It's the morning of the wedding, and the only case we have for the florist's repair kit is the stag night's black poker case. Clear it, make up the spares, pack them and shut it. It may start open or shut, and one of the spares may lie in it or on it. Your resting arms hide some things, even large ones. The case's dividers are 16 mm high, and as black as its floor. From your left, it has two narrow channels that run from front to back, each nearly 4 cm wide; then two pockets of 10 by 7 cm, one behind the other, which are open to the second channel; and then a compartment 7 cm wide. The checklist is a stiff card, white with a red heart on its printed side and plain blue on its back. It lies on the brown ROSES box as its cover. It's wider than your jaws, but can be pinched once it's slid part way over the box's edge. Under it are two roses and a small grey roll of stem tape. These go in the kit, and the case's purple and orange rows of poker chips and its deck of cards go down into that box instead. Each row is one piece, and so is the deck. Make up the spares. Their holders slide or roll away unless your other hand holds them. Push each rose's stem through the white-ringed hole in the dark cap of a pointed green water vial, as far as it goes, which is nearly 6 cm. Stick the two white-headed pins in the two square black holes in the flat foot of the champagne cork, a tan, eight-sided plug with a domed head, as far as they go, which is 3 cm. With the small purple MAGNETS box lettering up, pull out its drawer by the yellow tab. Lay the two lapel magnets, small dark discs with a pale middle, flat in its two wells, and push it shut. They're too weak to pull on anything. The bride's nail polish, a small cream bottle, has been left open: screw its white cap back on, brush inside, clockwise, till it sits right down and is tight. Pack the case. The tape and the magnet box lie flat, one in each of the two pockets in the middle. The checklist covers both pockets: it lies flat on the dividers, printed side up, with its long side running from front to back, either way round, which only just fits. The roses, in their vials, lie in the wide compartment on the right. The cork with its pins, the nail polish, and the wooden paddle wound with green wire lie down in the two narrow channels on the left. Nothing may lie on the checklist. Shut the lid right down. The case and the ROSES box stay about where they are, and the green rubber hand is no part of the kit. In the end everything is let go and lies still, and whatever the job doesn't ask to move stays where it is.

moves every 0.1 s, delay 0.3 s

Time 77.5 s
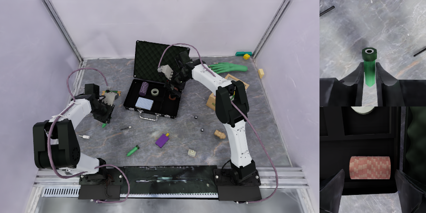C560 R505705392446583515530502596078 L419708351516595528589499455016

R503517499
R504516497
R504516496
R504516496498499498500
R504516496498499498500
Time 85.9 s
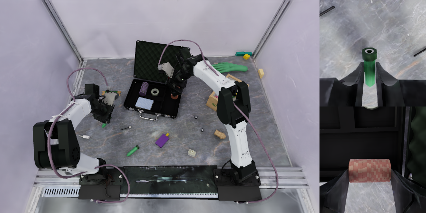C560 R507695389447584513529503596063 L419708351516595528589499455016

R498505502
R498505502
R498505502
R499505501
R499505500
R499506500
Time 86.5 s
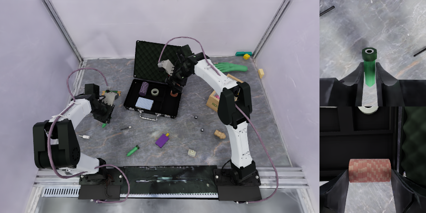C560 R506693391446583515529501596063 L419708351516595528589499455016

R500506499
R500506498
R500506498
R500506498
R500506498
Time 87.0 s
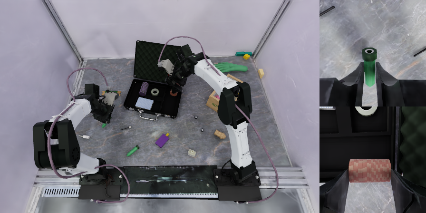C560 R506693391446583516529500596063 L419708351516595528589499455016

R500506498
R500506498
R506501499499503499490
R511496500499507499490
R524485502499515500490
R534471505501522500490
R542456508503527501490
R548441513506530501490
R554437514506532500490
R553442510505533500490
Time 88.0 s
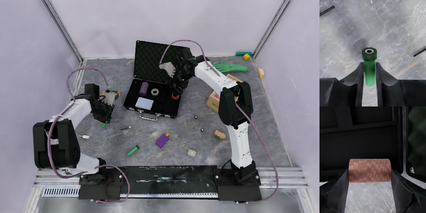C560 R510696389450585517541505591063 L419708351516595528589499455016

R551454504502532499490
R550462501501532499490
R552472501501532499490
R554479501501532499490
R555483502501532499490
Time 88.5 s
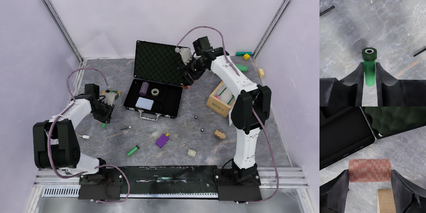C560 R527679394460583538571501571063 L419708351516595528589499455016

R554482504503532499490
R553481506505532499490
R552480507506533499490
R552478508507533499490
R553478509507533499490
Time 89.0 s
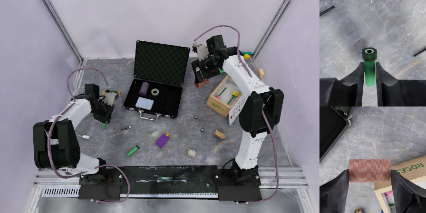C560 R544679394478586545591502542063 L419708351516595528589499455016

R553480508507533499490
R553482507507533498490
R551485506507533498490
R550486506506532497490
R549487506507533497490
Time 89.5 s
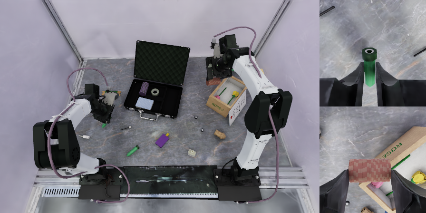C560 R561679396496586550600501507063 L419708351516595528589499455016

R550489505506533497490
R550492505506533497490
R547494505505531496490
R539495505504526496490
R534497505503522496490
